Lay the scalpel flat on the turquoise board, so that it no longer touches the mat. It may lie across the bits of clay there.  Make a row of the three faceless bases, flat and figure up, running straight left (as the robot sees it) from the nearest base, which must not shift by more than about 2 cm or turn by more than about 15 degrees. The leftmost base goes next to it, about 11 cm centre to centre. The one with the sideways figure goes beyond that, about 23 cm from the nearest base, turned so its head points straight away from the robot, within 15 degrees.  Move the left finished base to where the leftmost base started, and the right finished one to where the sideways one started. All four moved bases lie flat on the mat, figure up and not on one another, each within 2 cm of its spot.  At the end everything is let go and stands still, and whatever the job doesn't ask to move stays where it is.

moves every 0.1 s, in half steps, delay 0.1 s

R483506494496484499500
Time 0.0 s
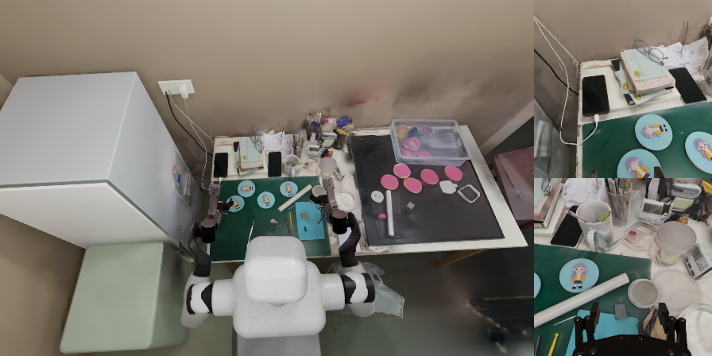C561 R562798392485559579598500519071e591786270 L447797386507559580600502490071e429787262

R466514488490470497500
R464516487487464494500
R462514487489464493500
R464516487489464493500
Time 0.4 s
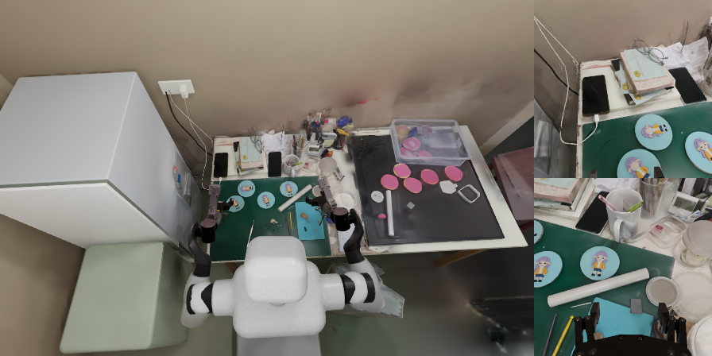C561 R554800390470565570592501539071e600782274 L447797386507559580600502490071e429787262

R464516487489464493500e575448549
R466514488491464491491e570442555
R468516488493464489491
R464516489493464491488
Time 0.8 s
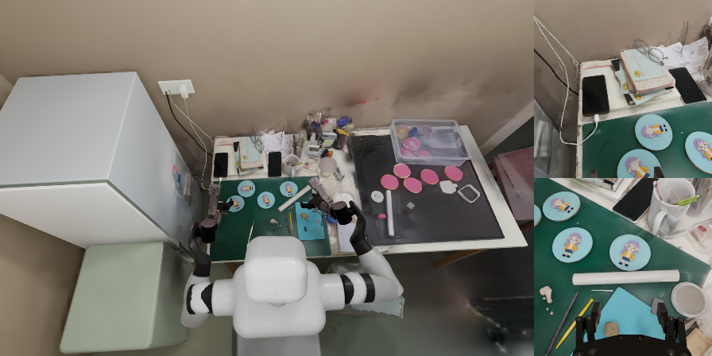C561 R546803386456571555579501562066e613773284 L447797386507559580600502490071e429787262

R464514489493464489493
R464514490493466489491
R465512492493464489494e517450568
R464512490494464489491e511452567
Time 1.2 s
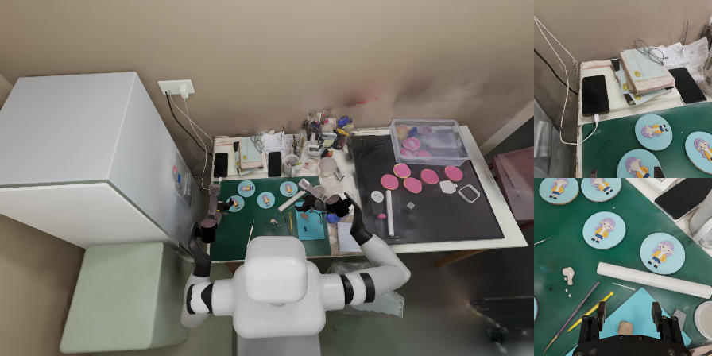C561 R538807382448577537560501580055e618764295 L447797386507559580600502490071e429787262

R467512492496464486493
R462514491496464486491
R462512491496464488494
R461510491496464488491
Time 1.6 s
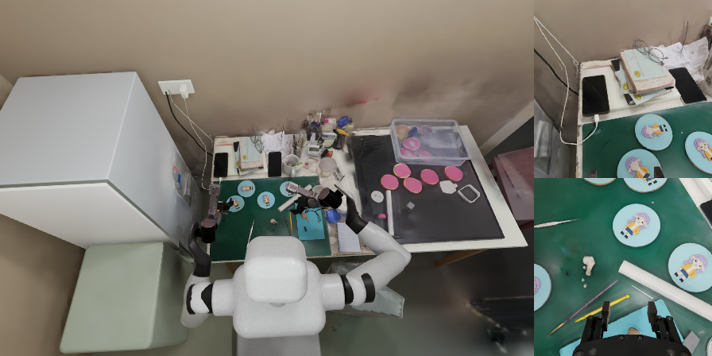C561 R530810379448583520537501593045e617757308 L447797386507559580600502490071e429787262

R462512491498464488493
R459512491498464488491
R460512489498464488493
R460512489500464488491
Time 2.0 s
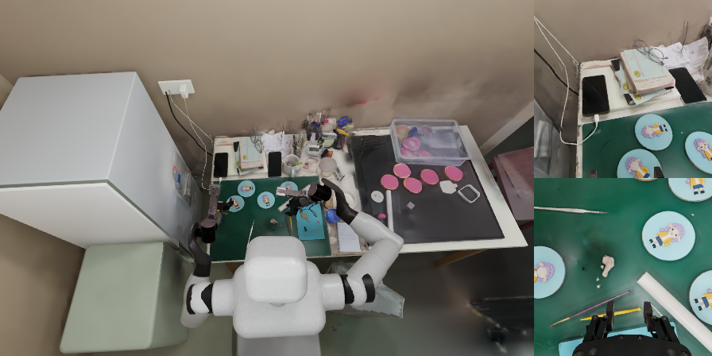C561 R522813376452588504511501599035e611753319 L447797386507559580600502490071e429787262

R462514489502464488493
R460514489502464488491
R460514489502464488494
R460514489502464488493e450466549
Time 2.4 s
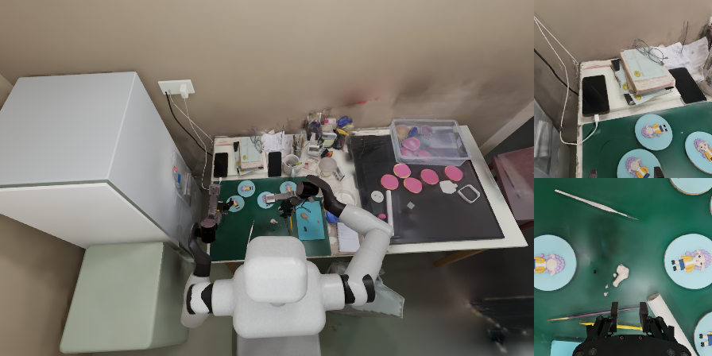C561 R515816374460591494485500599024e603750329 L447797386507559580600502490071e429787262

R460514489502464488500e446462549
R463512493506464485500
R462512491506464487500
R460514487507464489500
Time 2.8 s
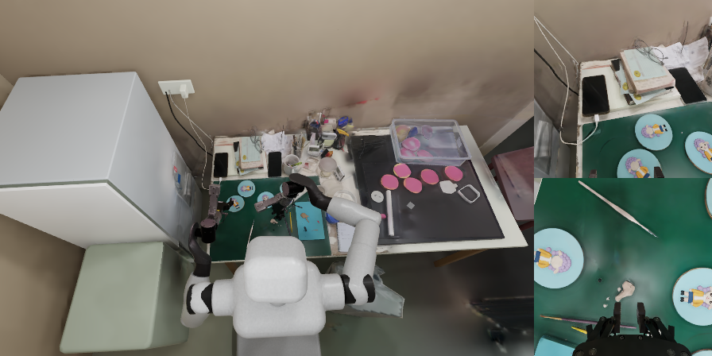C561 R507819371471595487460500591019e592744337 L447797386507559580600502490071e429787262

R462516487507464489500e438466532
R462514487507464489500e435460531
R465512494510464487500
R462514491509464489500
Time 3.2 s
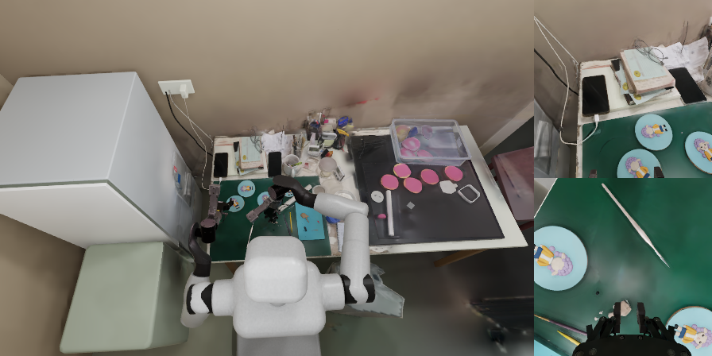C561 R499822368482597485437500578019e580739343 L447797386507559580600502490071e429787262

R460516487509462491500
R462516489509464491500e435470512
R462514487509464493500e435466510
R465512492513462492500
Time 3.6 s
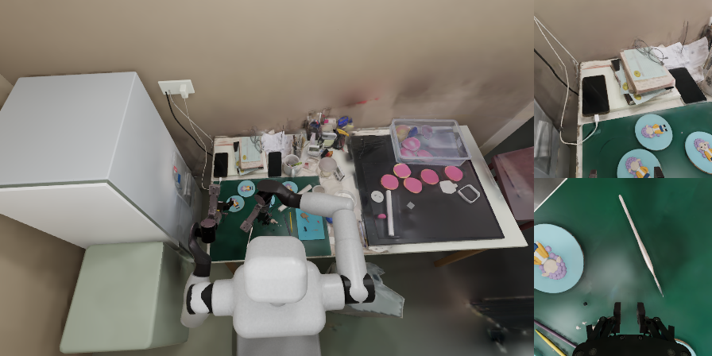C561 R490825365491599487419501558019e567736345 L447797386507559580600502490071e429787262

R467514492513466492500
R477510493507480495500
R481508494506484497500
R481508496506480497500e469484498
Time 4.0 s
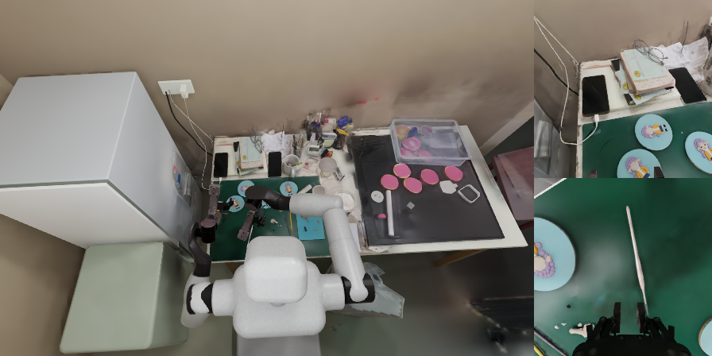C561 R484827363497600493409501541019e557733345 L447797386507559580600502490071e429787262

R481508492506480497500e467484498
R488504500508486497500
R492504501504492498500
R492504499502492500500
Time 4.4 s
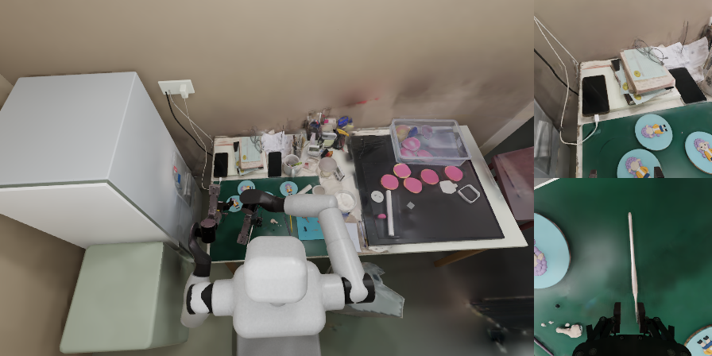C561 R481829362499600496405501530019e552732345 L447797386507559580600502490071e429787262

R490504499504490499500
R489506495504488498500
R487506496504488498500
R494504499504494499500
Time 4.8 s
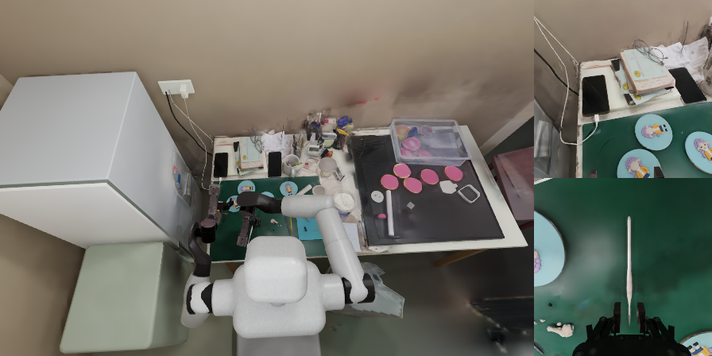C561 R479829362500600498403501523019e550732344 L447797386507559580600502490071e429787262

hold
hold
hold
hold
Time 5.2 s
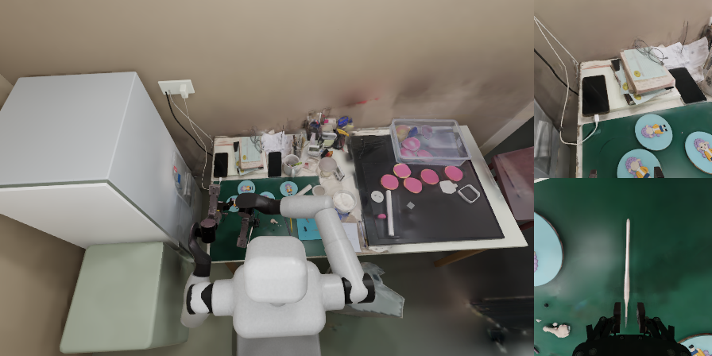C561 R478830361500600499402500521019e549732344 L447797386507559580600502490071e429787262

R502506500
R499510496
R499512492
R499512490
R499512490
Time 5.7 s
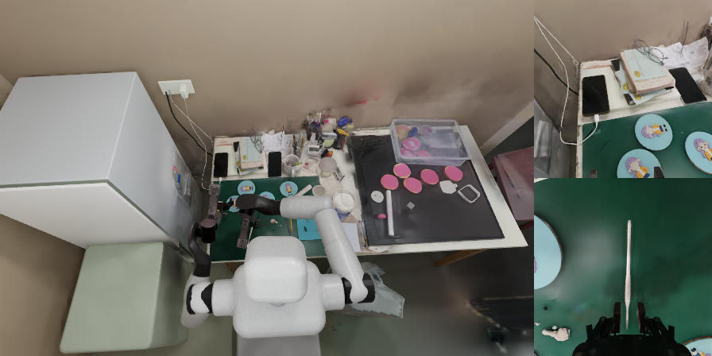C561 R478831361500600500402500522019e549733344 L447797386507559580600502490071e429787262

R499512490
R497512490
R497512490
R499512492
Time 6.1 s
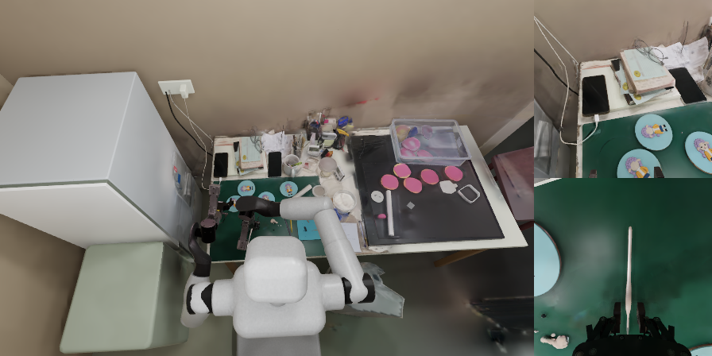C561 R478833359500600500402500522019e548734343 L447797386507559580600502490071e429787262

R499512494
R499514494
R499512494
R499510496
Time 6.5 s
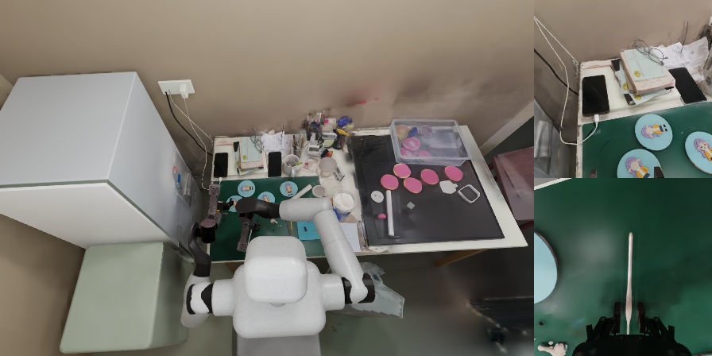C561 R478836358500600500402500522019e548735343 L447797386507559580600502490071e429787262

R498508498
R498508498
R500510498
R500500500
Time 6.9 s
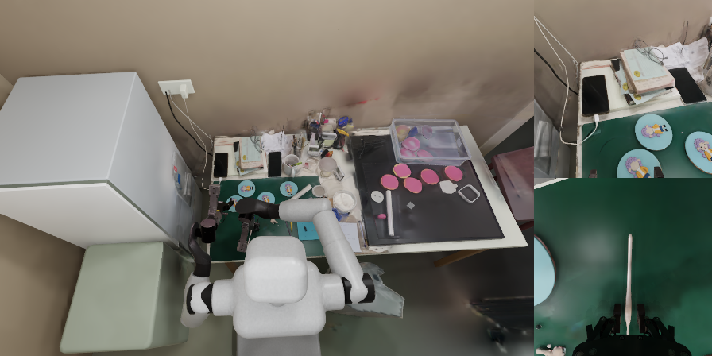C561 R478837359500600500402500522019e547736343 L447797386507559580600502490071e429787262

hold
R500500500
R500498500
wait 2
R500504500
R500508500500500500494
R500510498500500500494
R499512496500500500491
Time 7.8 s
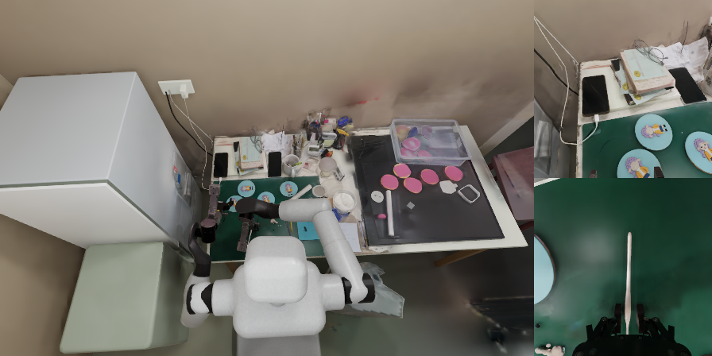C561 R477837359500600500402500522016e547736343 L447797386507559580600502490071e429787262

R501512496500500500493
R501508496500500500494e501516496
R502504498500500500495
R501506496498500500495
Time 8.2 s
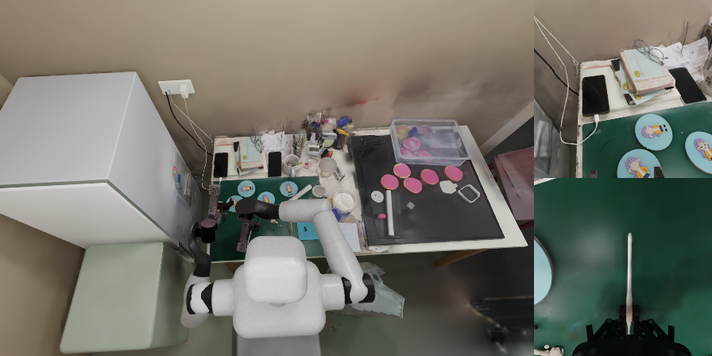C561 R477837359500600500402500522007e547737342 L447797386507559580600502490071e429787262

R501506496500500500495
R500500500500500500504
hold
hold
